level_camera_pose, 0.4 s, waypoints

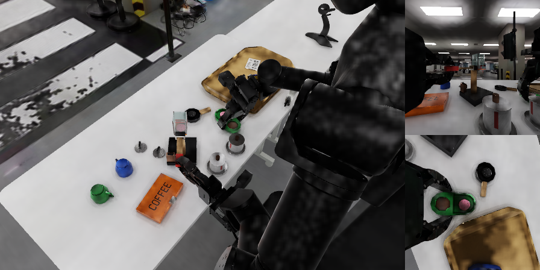R 118 907 773, -14 97 20, 85 1 53, 72. L -68 788 502, -69 -1 72, 0 100 1, 16. Camera 918, 0 79 62, 100 0 0
R529727443486597520585501553072 L483697376431499572500600501016

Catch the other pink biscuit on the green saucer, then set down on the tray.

R523719442483597520575500566031 L483697376431499572500600501014
